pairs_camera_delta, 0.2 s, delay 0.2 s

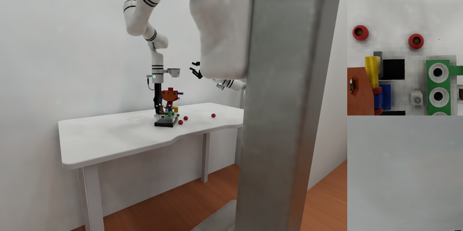R 103 -262 957, -91 -41 4, -40 91 9, 22. L -78 -29 923, 0 97 24, -20 24 -95, 28. Camera 273, 0 -97 -24

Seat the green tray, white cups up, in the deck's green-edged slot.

R: position x=+0 y=+0 z=+0 rotation rx=+0.0 ry=-0.1 rz=+0.0 grip=+1 | L: position x=+0 y=+3 z=+1 rotation rx=+0.0 ry=-0.1 rz=-0.1 grip=-13
